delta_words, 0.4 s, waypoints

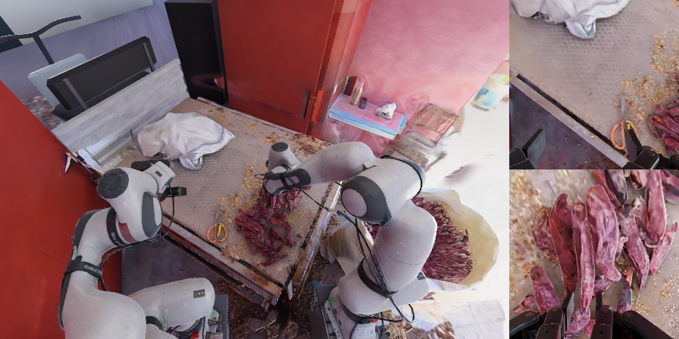R 96 977 625, 1 100 -1, 99 -1 -16, 28. L -325 691 446, -4 87 49, 100 0 7, 89. Camera 1093, -1 78 63, 100 1 0

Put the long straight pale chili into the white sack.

R left 1 down 55 tipaway 0 close 1
